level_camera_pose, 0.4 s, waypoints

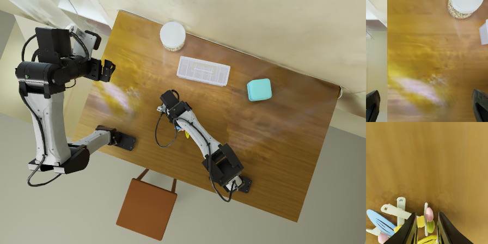R -14 921 60, 0 100 0, 45 0 89, 24. L -289 634 225, 16 89 43, 95 -1 -32, 98. Camera 942, -1 100 4, 100 1 0
R496730265500600500545500589024 L428659306516589543595499468098

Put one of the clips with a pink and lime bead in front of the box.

R496733265500600500546500589014
